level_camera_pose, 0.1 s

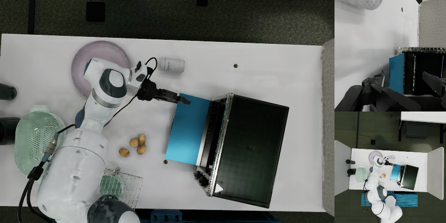R 91 852 72, 85 47 -23, 46 -88 -10, 82. Camera 935, 3 100 4, 100 -3 0
R523713268585547477546412490082

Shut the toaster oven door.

R525714268586547479546412490083
